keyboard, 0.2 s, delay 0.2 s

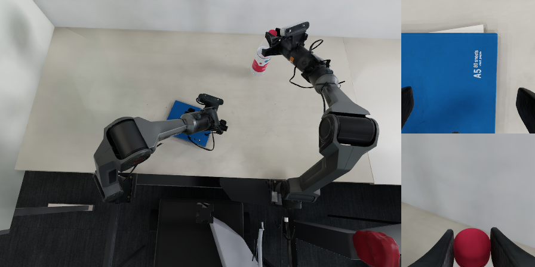R 260 632 562, -40 31 86, 91 0 42, 31. L 25 816 300, -2 95 31, 94 12 -32, 98. Camera 878, 1 96 29, 100 -1 0

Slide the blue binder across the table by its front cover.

R> f1 x10
